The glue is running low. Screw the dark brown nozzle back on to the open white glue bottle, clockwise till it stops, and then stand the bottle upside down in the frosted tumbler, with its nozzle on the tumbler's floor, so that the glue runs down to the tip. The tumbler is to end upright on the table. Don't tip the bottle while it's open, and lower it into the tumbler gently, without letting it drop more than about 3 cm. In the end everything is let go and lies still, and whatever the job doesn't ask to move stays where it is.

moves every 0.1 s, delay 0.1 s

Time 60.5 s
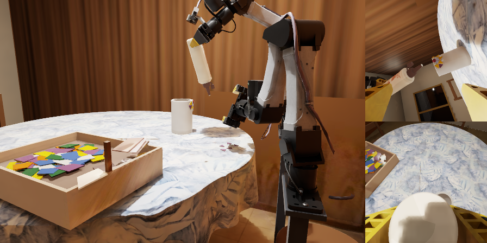C512 R506485542422562502504501600055 L544542512469504595464592484094

R486473528502501514490 L501510499497501500500
R483480526502499513490 L501510499497501500500
R480482527502499513490 L501510499497501500500
R484487522502499511490 L501510499497500500500
R486490515502498509490 L500510499497500500500
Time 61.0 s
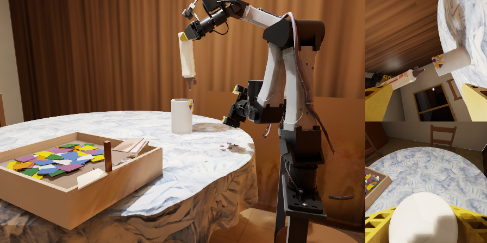C512 R497480555412548508510501600055 L544542512469505595464592484094

R489492510501497508490 L500508499
R492489507501497508490 L501507500
R495490504501497506490 L501507500
R498490502501497505490 L501507500
R499489501501497506490 L501506500
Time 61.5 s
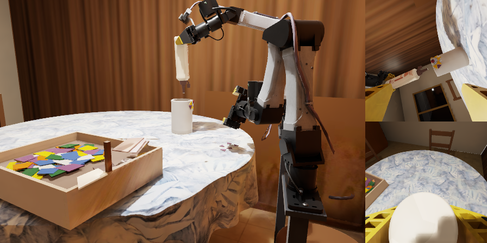C512 R493484559411545508510502600055 L544543512469506595465592483094

R499489501501498506490 L501505500
R501487501502498506490 L501504499
R502482501502498507490 L501502499
R503480501502498508490 L500502500
R504477501501499508490 L500501500
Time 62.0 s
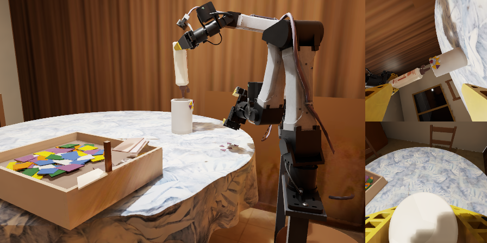C512 R491489559412547507509501600055 L544544512469507595465592482094

R505474501501499508490
R505471501501499508490
R505471501501499509490
R505471501501499509490
R505471501501499508490
R505471501501499508490
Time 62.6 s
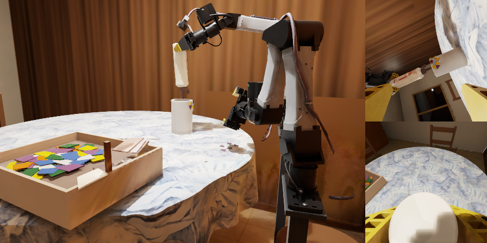C512 R492490560412547507509501600055 L544544512469507595465592482094

R505471501501499508490
R505471501501499508490
R505471501501499508490
R505471501501499508490
R505471501501499508490
R504473501501499508490
R502477500501499506490
R501484500501499504490
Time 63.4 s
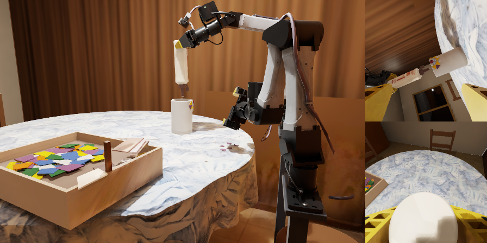C512 R493486560410543507508501600055 L544544512469507595464592482094

R499489500501499503490
R499490500
R499490500
R499490500
R499490500
R499490500
R499490500
R499490500
R499491500
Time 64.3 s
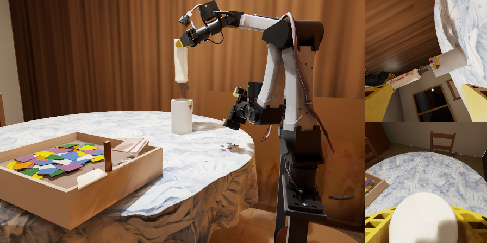C512 R493485560410542507508501600055 L544544512469507595464592482094

R499493500
R499496500
R499496500
R500498500
R500500500
R502504499
R504510499
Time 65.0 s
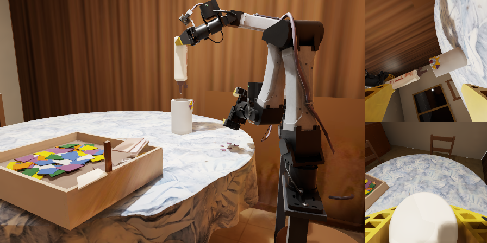C512 R492483560408540507507501600055 L544544512469507595464592482094

R506519499
R505530499500500497490
R503537499500500496490
R502540499500500495490
R501539499500500494490
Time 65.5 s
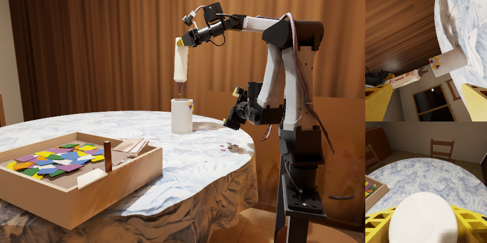C512 R494485560407535507507501600055 L544544512469507595464592482094

R501534499500500495490
R501529499500500496490
R502523499500500497490
R502521499500500497490
R502522499500500497490
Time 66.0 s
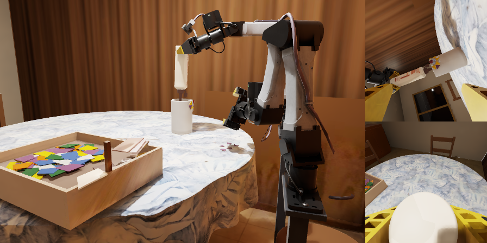C512 R494493560407537507507501600055 L544544512469507595464592482094

R502523499500500496490
R502524499500500495490
R502524499499500496490
R501523499500500496490
R502520499500500496490
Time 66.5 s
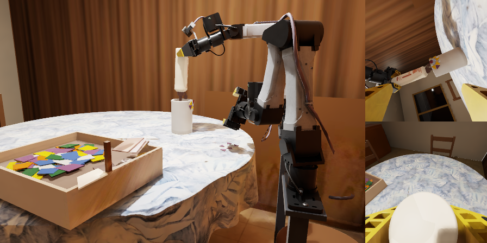C512 R494495560407536507507501600055 L544545512469507595464592482094

R502518499500500496490
R502516499500500497490
R502516499500500497490
R502516499499500496490
R502516499500500496490
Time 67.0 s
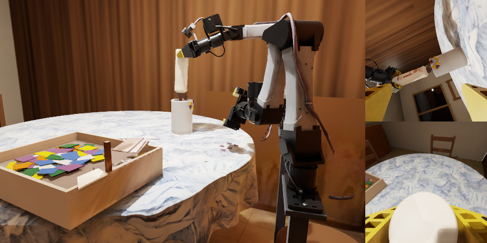C512 R494496560407536507507501600055 L544545512469507595464592482094

R502516499500500496490
R502516499499500496490
R502516499499500496490
R502516499500500496490
R502516499500500496490
R502516499500500496490
R502516499499500496490
R502516499500500496490
R501514499500500497490
R501512499500500497490
R501512499500500497490
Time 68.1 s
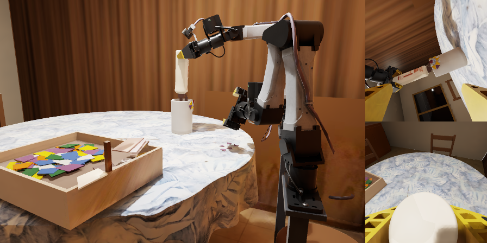C512 R494497560407537507507501600055 L544545512469507595464592482094

R501511499
R501511499
R501511499
R501511499
R501510499
R501506500
R500503500
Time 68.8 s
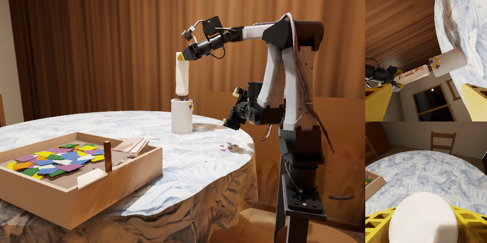C512 R495499560408539506507501600055 L544545512469507595464592482094

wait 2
R500505499
R499507497
R499507497
R499507498499500499490
R499507498
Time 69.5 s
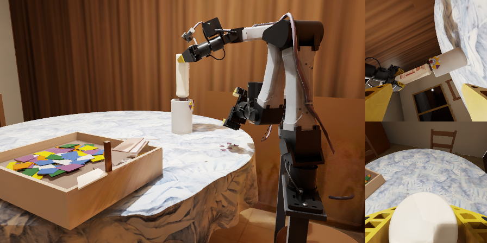C512 R495501560409540506507501600055 L544545512469507595464592482094

R498508497
R498510498
R499510498
R499511498
R499511498
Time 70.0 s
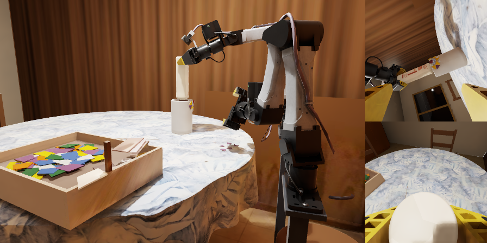C512 R495504560409540506507501600055 L544545512469507595464592482094

R499509498
R500508498
R500509498
R500509498
R500508498
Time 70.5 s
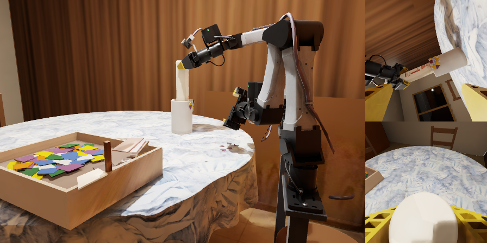C512 R495508560409541506507501600055 L544545512469507595464592482094

R500507498
R500507498
R500508498
R500508498
R500509498
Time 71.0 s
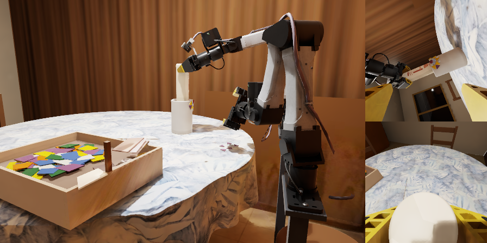C512 R495512560409541506507501600055 L544545512469507595464592482094

R500508498
R500508498
R500508498
R500509498
R500509498
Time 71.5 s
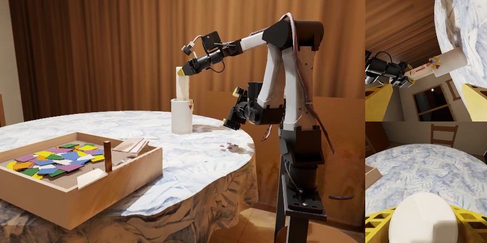C512 R495515560409540506507501600055 L544545512469507595464592482094

R500509498
R500509498
R500510498
R499511498
R499511498
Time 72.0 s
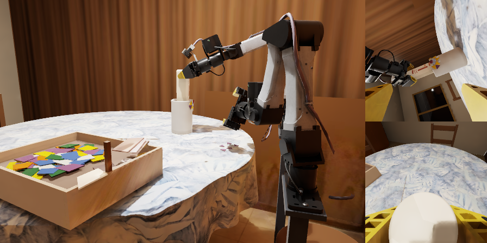C512 R495518559409540506507501600055 L544545512469507595464592482094

R499511498
R499512498
R499514498
R499514498
R498515498
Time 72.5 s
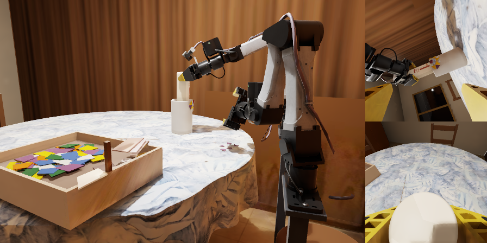C512 R495521559408539506507501600055 L544545512469507595464592482094

R498515498
R498516498
R498518498
R498520498499500497490
R498520498499501497490
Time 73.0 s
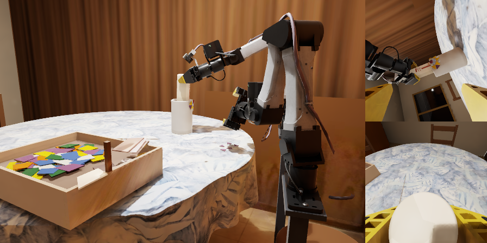C512 R496523559408538507507501600055 L544545512469507595464592482094

R497520498499501497490
R497521498499500496490
R497523497499500495490
R497525497499500494490
R497527497499500493490
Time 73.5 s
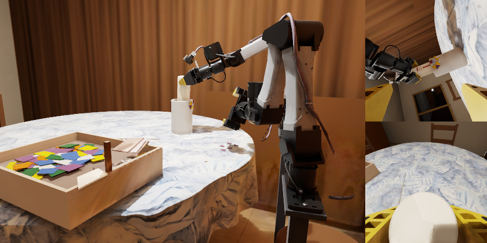C512 R496525559408539507507501600055 L544545512469507595464592482094

R497527497499500493490
R498526497499500494490
R498524497499500494490
R498522497499500494490
R498522497499500494490
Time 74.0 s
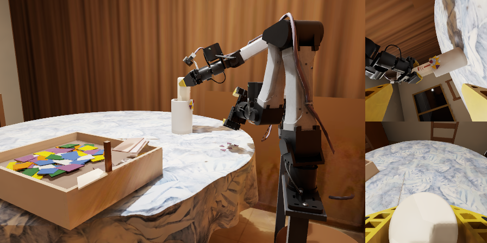C512 R496526559408540506507501600055 L544545512469507595464592482094

R498522497499500495490
R498522497499500494490
R498522497499500494490
R498522497499500495490
R498522497499500495490
R498522497499500494490
R498522497499500494490
R497522497499500494490
R498522497499500494490
R498521497499500495490
R498521497499500495490
R498522497499500494490
R498522497499500494490
R498522497499500494490
R498521497499500495490
R498521497499500495490
R498521497499500495490
R498521497499500495490
R498521497499500494490
R498521498499500494490
R500500500500500500490
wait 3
R500501500500500500514
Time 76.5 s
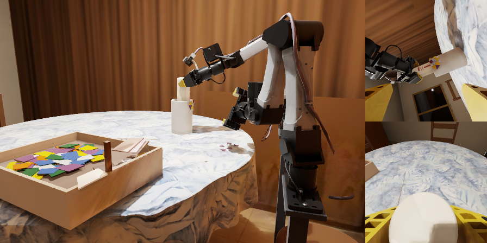C512 R496526559408539507507501600055 L544545512469507595464592482094

R500501500500500500511
R500501500500500499509
R501503500
R501503500
R501503500
R501503500500500499516
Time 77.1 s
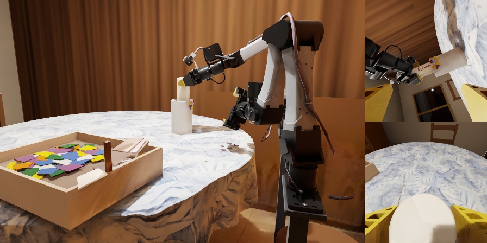C512 R495526559408538507507501600066 L544545512469507595464592482094

R501503500500500499516
R501504500500500498508
R501504500
R501503500
R501503500
R506500499500500499512
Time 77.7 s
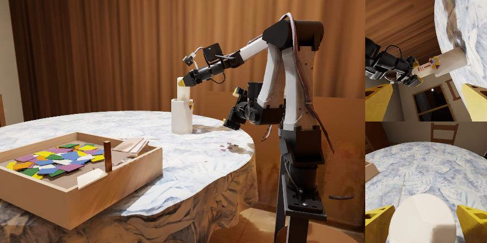C512 R495526559408538507507501600081 L544545512469507595464592482094

R512498499500500499512
R525491498500500499506
R534486498
R530485498
R526487499
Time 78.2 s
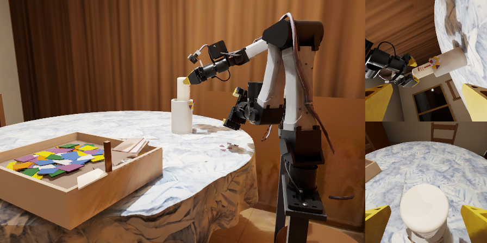C512 R502522559408538506507501600093 L544545512469507595464592482094

R524496499
R523499499500501497500
R519498499
R516499500
R514502502
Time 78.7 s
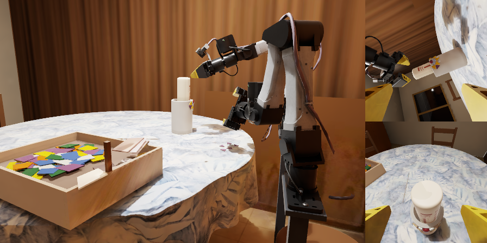C512 R509517558407537506506501600093 L544545512469507595464592482094

R513504502500501497500
R513504502500501497500
R513503502
R513502502
R510504502
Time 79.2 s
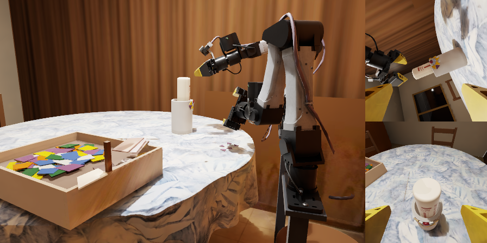C512 R513515557407537506506501600093 L544545512469507595464592482094

R507506502
R506508502500501497500
R506509502500501497500
R505508502500501497500
R505508502500501497500
R505507502500501497500
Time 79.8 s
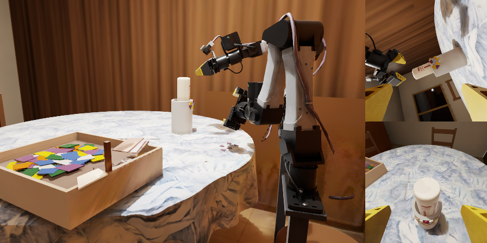C512 R514514557407537506506501600093 L544545512469507595464592482094

R505507502
R505507502
R505506502
R505506502
R505506502
R505506502
R505506502
R504505502
R502504502
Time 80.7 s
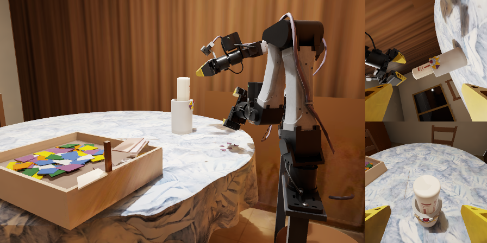C512 R515515557408539506506500600093 L544545512469507595464592482094

R501502502
R501502502
R501502502
R501502502
R501502502
R501502502
R500501502
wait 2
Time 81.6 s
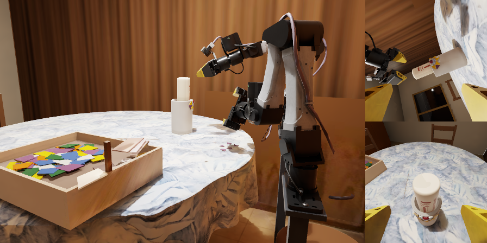C512 R515516557408539506507500600093 L544545512469507595464592482094

hold
hold
hold
hold
hold
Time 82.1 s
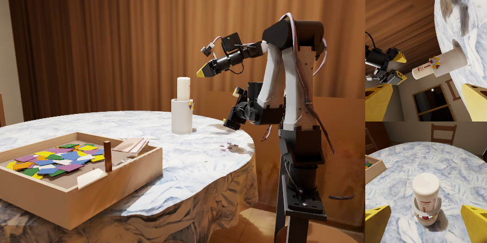C512 R515516557408539506507500600093 L544545512469507595464592482094

hold
hold
hold
hold
hold
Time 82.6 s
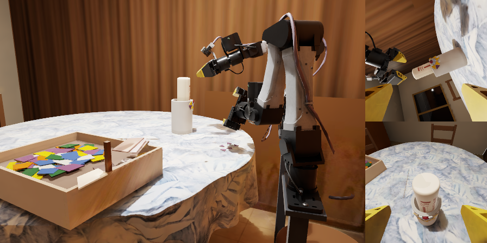C512 R515516557408539506507500600093 L544545512469507595464592482094

done
